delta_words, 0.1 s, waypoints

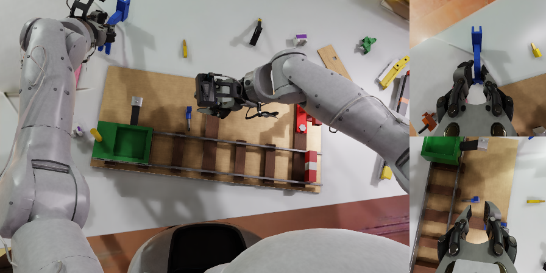R 97 797 278, -71 70 -5, -7 -1 100, 28. L -142 794 476, 26 73 64, 93 0 -37, 15. Camera 868, 13 96 24, 99 -14 0

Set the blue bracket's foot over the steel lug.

R right 0 tipnear 1 open 1 L left 2 up 31 tipaway 1 close 15
